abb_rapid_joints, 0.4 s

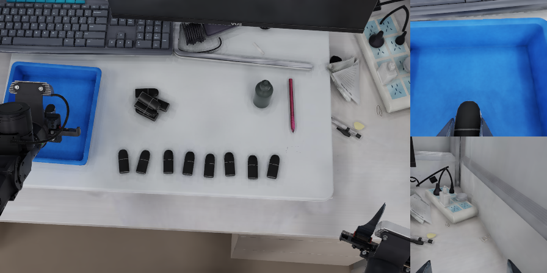R joints -15 4 3 -4 3 -6, 233 -374 112, 94 -31 -11, -30 -95 11, 57. L joints 5 80 44 -6 2 2, 385 328 60, 72 2 -69, 3 -100 0, 20. Camera -1 -39 1110, 33 3 -94, 10 -99 0
T_ROB_R: MoveAbsJ [-14.7,3.6,3.1,-3.9,3.0,-5.7], vmax, fine, tool0;
T_ROB_R: g_MoveTo 57.4;
T_ROB_L: MoveAbsJ [4.7,79.5,43.9,-5.9,2.3,2.2], vmax, fine, tool0;
T_ROB_L: g_MoveTo 20.0;

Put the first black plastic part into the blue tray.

T_ROB_R: g_MoveTo 56.0;
T_ROB_L: MoveAbsJ [5.2,84.0,41.9,0.7,3.4,2.5], vmax, fine, tool0;
T_ROB_L: g_MoveTo 15.6;
